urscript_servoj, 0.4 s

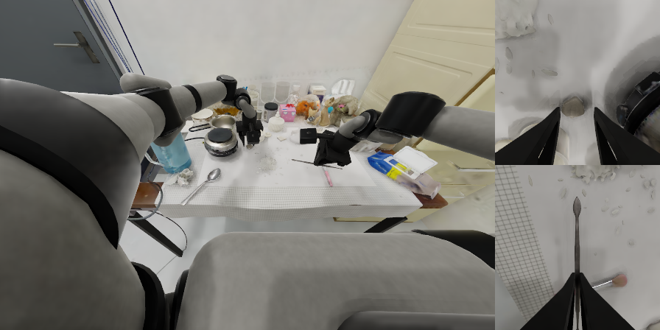R joints 43 112 93 -147 63 60 -55, 401 -169 76, 21 20 -96, 97 -19 17, 5. L joints -70 15 -58 -54 -28 -54 -79, 567 56 23, -1 2 -100, -14 99 2, 39. Torso joints 413. Base. Camera 61 59 413, 69 0 -72, 1 -100 0
servoj([0.7464, 1.9559, 1.6164, -2.5594, 1.1013, 1.0541, -0.9665]) # right
rq_move(240) # right
servoj([-1.2210, 0.2663, -1.0045, -0.9398, -0.4810, -0.9475, -1.3737]) # left
rq_move(146) # left
set_torso([0.413])
set_base([0.000, 0.000, 0.0000])

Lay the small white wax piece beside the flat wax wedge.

rq_move(255) # right
servoj([-1.2237, 0.2618, -1.0045, -0.9391, -0.4819, -0.9505, -1.3659]) # left
rq_move(142) # left
